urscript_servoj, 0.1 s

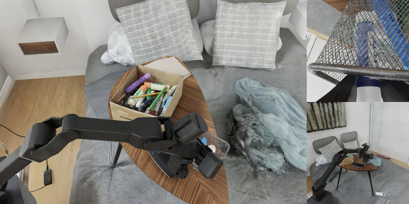R joints -24 138 121 -26 -9 155, 602 -231 109, 72 -14 -68, 0 98 -21, 17. Camera 243 -529 799, 34 59 -73, 86 -51 -1
servoj([-0.4103, 2.4172, 2.1176, -0.4520, -0.1598, 2.7117])
rq_move(206)

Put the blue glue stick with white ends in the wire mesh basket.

servoj([-0.4098, 2.4203, 2.1250, -0.4632, -0.1605, 2.7119])
rq_move(162)
